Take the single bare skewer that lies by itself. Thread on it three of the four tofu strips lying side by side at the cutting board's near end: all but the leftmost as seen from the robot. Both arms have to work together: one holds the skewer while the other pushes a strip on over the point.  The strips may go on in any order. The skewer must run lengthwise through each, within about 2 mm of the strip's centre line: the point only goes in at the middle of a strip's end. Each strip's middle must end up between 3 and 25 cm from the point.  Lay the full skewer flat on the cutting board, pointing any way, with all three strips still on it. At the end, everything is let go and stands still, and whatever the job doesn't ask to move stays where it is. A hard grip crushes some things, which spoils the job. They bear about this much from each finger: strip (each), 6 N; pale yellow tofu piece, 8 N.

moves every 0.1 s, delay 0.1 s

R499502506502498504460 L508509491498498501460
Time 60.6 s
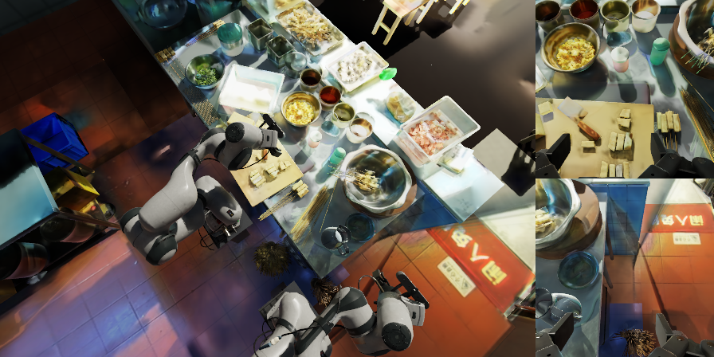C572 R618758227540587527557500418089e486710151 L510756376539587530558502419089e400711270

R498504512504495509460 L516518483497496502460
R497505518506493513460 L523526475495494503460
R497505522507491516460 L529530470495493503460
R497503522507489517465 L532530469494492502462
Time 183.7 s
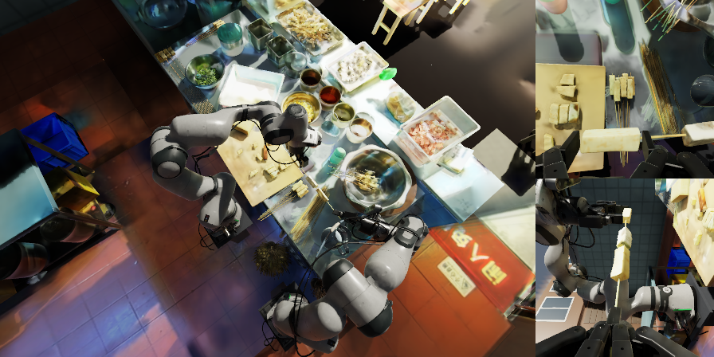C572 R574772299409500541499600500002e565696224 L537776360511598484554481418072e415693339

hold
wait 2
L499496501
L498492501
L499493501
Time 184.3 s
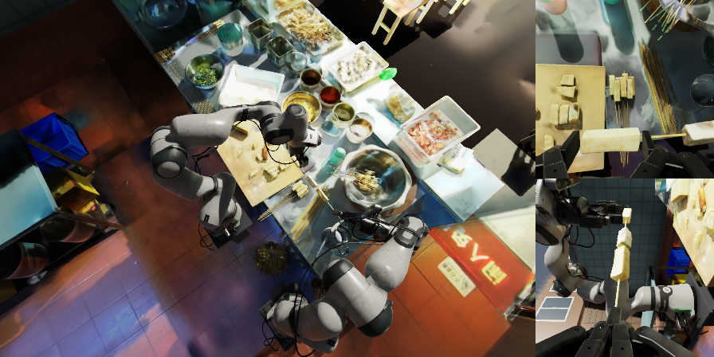C572 R574772299409500541499600500002e565696224 L537776361511598484554481418072e415693339

L498494500
L502496492
L506497485
L509497480
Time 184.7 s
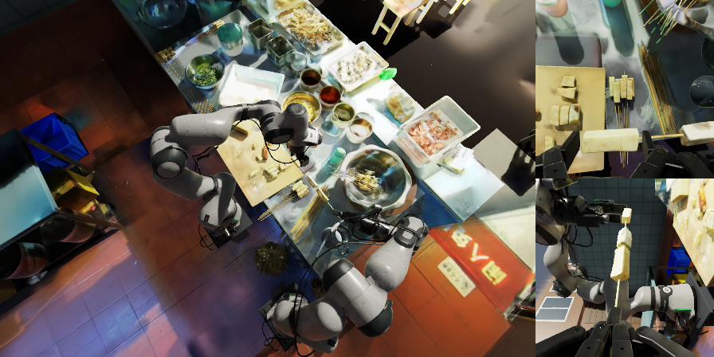C572 R574772299409500541499600500002e565696224 L538775361512598485553481418072e415693339

L510499480
L510500480
L509500483
L508500487499497501500
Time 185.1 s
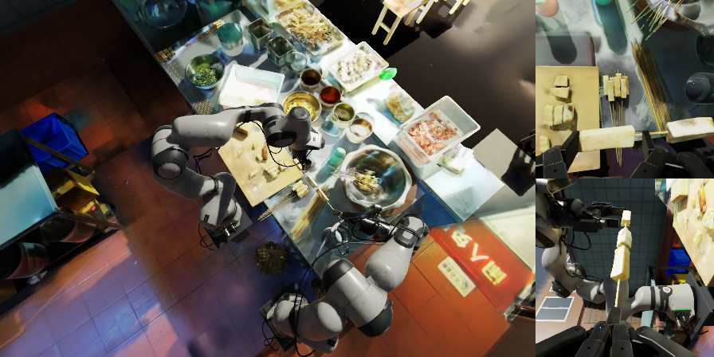C572 R574772299409500541500600500002e565696224 L540774356511598484552481417072e416692338

L508500489499497500500
L509500489499497500500
L509500489500497500500
L509500490500497500500
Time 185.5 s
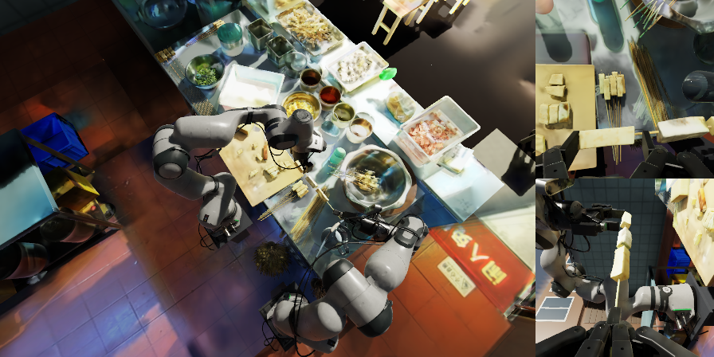C572 R574772299409500541500600500002e565696224 L541774353510598484552481417072e418692338

L508500493500497500500
L506500495500497500500
L505499497500497499500
L505499497500497499500
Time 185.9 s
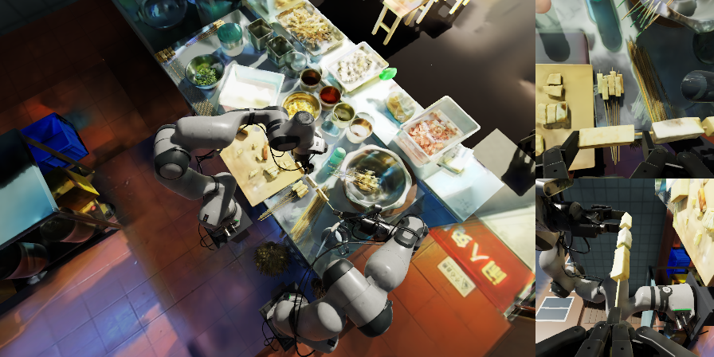C572 R574772299409500541500600500002e565696224 L542774352510598484552481417072e419692338

L505499497499497499500
L504499497
L503500498
hold
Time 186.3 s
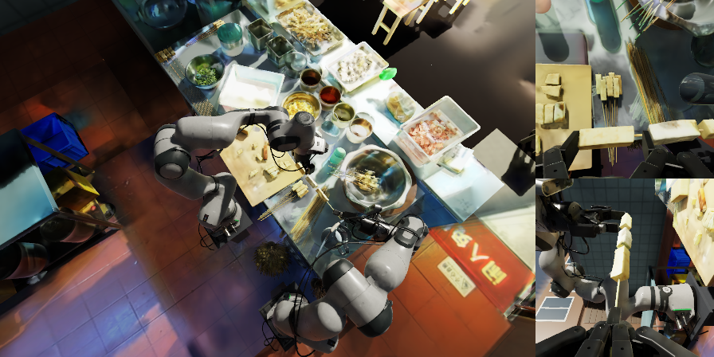C572 R574772299409500541500600500002e565696224 L543774351511598484554481418072e419692338

hold
hold
hold
L500486501
L500471502
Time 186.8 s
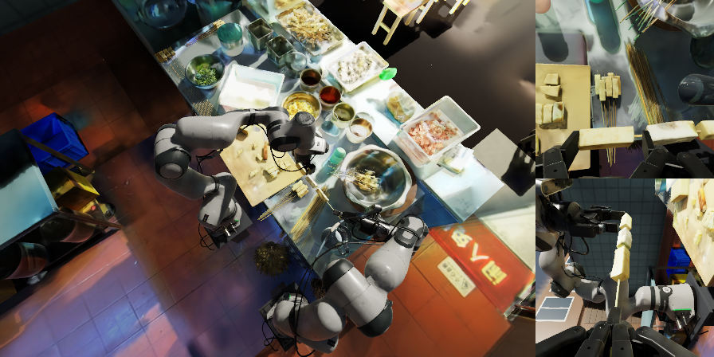C572 R574772299409500541500600500002e565696224 L544774351511598484554480418072e419692338

L499470502
L499462505
L499457507
L498464506
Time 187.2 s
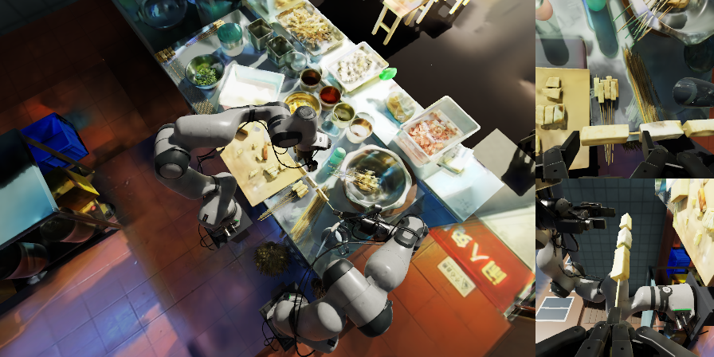C572 R574772299409500541500600500002e565696224 L545766352513598484554479419072e419691338

R487503506503500496498 L500465510
R473506512505500493498 L502468514
R467508515505500491498 L502471515501501503500
R459510517507501487498 L505469520501502503500
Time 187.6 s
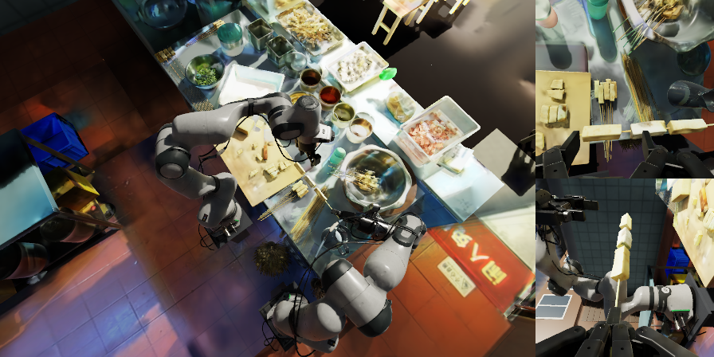C572 R571773301408501539502600502002e563696223 L547756355514598483555478419072e421691339

R456509518510502484498 L507468523501502503500
R464507514510503485498 L506472521500503503500e526490491
R463506514511503484498 L503482515500503503500e521491491
R462507514512503483498 L499491509501503503500
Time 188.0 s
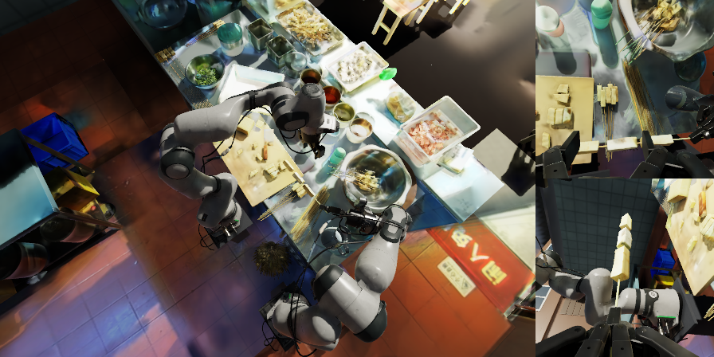C572 R559776307408511538515598509002e557692220 L550747360514598484556478420072e425689338

R467507512510504485498 L496498506501503504500
R464508513511504484498 L494500504500503503500
R462508515512504483498 L493500504500503503500
R468508513511504485498 L493499504500503502500
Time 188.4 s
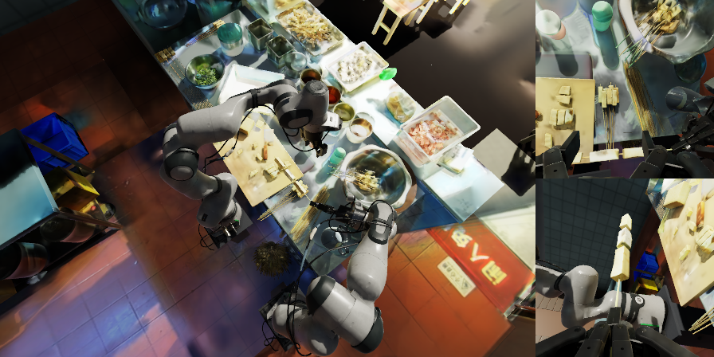C572 R549778311410521539530594518002e552688214 L551746361513598484555480419072e428688336

R465508513512503484498 L494499504
R464509514512503483498 L496499503
R470508512511503485498 L498500501
R466509512511503484498
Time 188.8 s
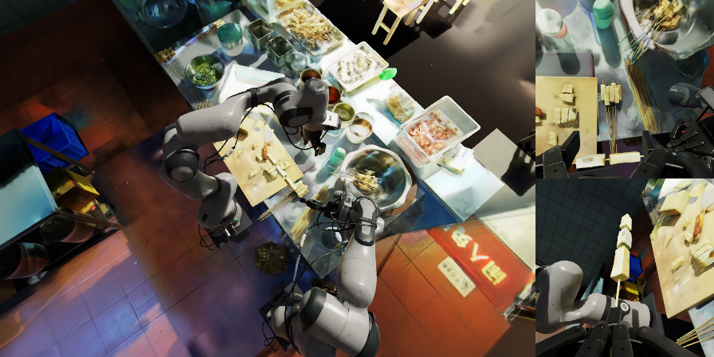C572 R538780316414530542544586528002e547685208 L550745362511598484554480418072e428688336

R465510513512503483498
R471509511511503485498
R469512511512502484498
R469515513513502482498
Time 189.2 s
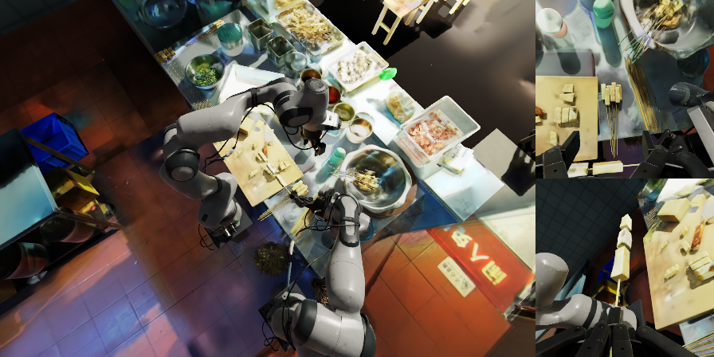C572 R527783321420538545556575535002e543684203 L549746362511598484554480418072e428688336

R475514511511503484498
R472518511511502483498
R472521512512502482498
R477520510511502484498
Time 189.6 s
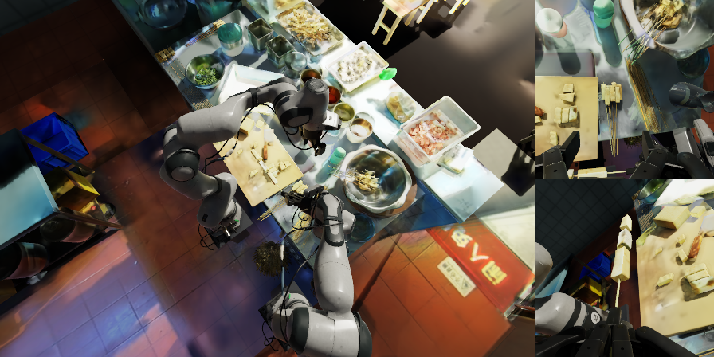C572 R517787325426545550567562542002e539684202 L549746362511598484554481418072e429688336

R476525510511502483498
R477529511511502482498
R482528510510502484498
R481534511510501482498
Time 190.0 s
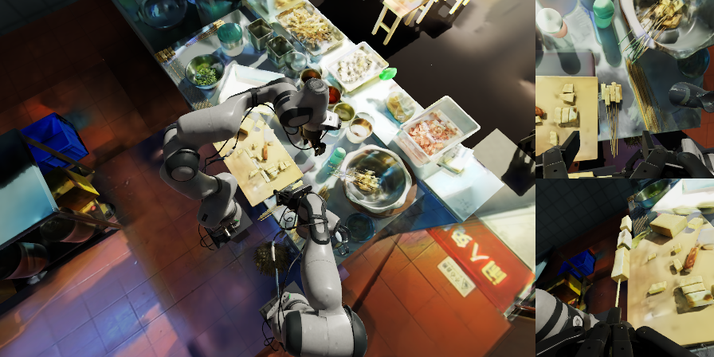C572 R508792329434550556575546547002e536684203 L549746362511598484554481418072e429688336

R481538513510501481498
R485535513509501483498
R482537516509501482498
R481539518510501480498
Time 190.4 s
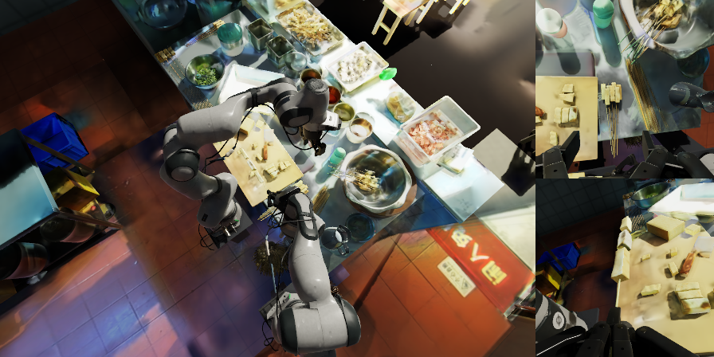C572 R500800331442553561581530551002e533685208 L550745362511598484554481418072e429688336

R485535518509501482498
R482538517508500482498
R481541518507500482498
R484538517506501484498
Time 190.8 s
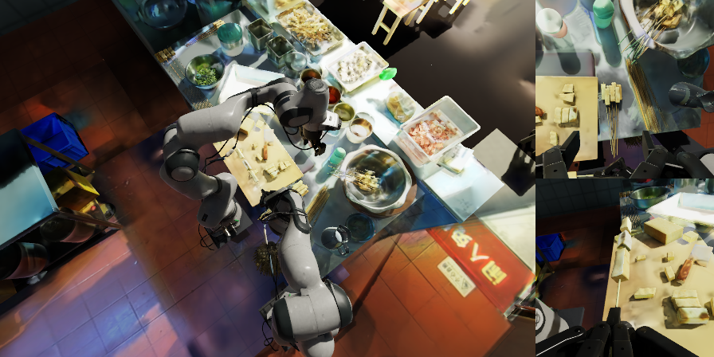C572 R493808334450555567584513553002e530687216 L549745362511598484554481418072e428688336

R482542516503500488498
R482546515501500491498
R484549516500500493498
R487553515499501494498e471527538
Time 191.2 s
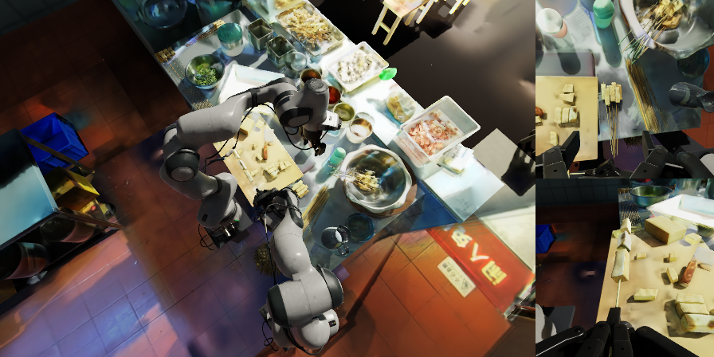C572 R486817337454555570585503553002e526692225 L549745362511598484554481418072e428688336

R489556514499501495498e466530536
R490556513500500496498
R493553510501500496498
R499548509501500497498
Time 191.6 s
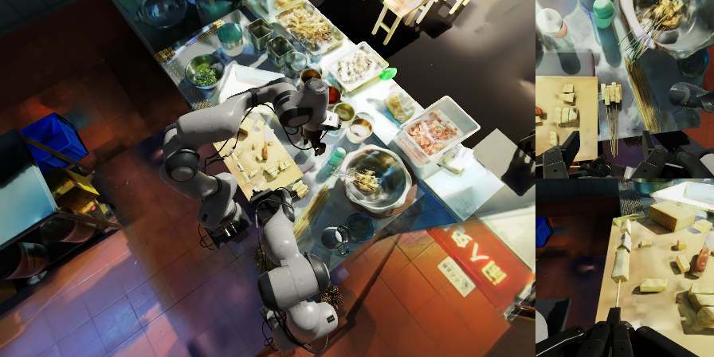C572 R480831340455557569585503553002e519698234 L549745362511598484554480418072e428688336

R504542509501500497498e470526519
R506535508501500497498e469523513
R505529507501501497498
R501523504
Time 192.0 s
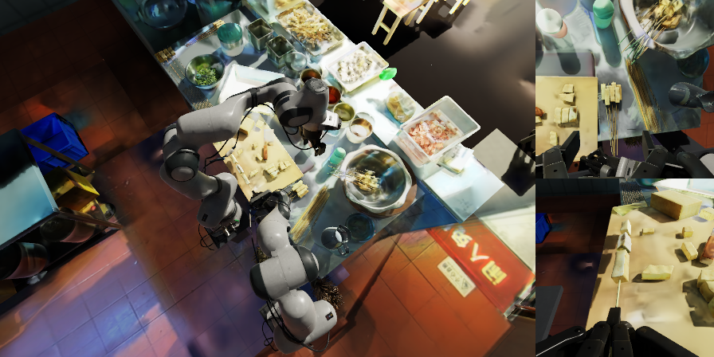C572 R480841341455557569585502553002e513705240 L549745362511598484554480418072e428688336

R502517504
R505515504e475513500
R507515504e472514499
R506517502
